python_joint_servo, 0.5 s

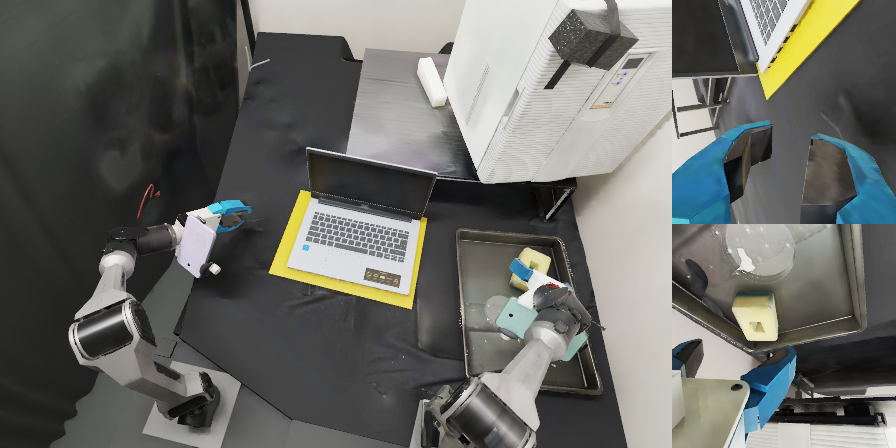R joints -39 71 -46 18 36 -72, 314 -482 128, 57 -24 -79, 41 91 2, 99. L joints 32 99 -59 -64 62 -22, 448 240 90, 59 -60 -54, -38 38 -84, 28. Camera -111 -40 969, 53 3 -85, 8 -100 1
right.servo_j([-0.672, 1.240, -0.801, 0.319, 0.622, -1.263])
right.gripper.move(0.099)
left.servo_j([0.559, 1.721, -1.025, -1.122, 1.080, -0.385])
left.gripper.move(0.028)

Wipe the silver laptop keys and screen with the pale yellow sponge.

right.servo_j([-0.676, 1.232, -0.807, 0.309, 0.625, -1.255])
right.gripper.move(0.100)
